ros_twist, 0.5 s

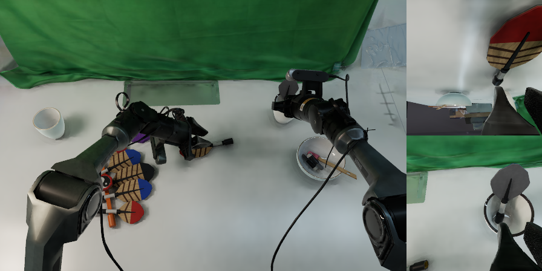R 526 -235 120, 66 4 -75, -2 -100 -7, 23. L 464 -3 50, 16 -73 -67, 98 20 2, 27. Camera 12 15 824, 51 -2 -86, -1 -100 2

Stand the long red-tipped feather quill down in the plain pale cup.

right_twist: {linear: {x: 0.000, y: 0.000, z: 0.000}, angular: {x: 0.00, y: 0.00, z: 0.00}}
right_gripper: {position: 0.023}
left_twist: {linear: {x: 0.009, y: -0.037, z: -0.045}, angular: {x: 0.00, y: -0.01, z: 0.00}}
left_gripper: {position: 0.027}
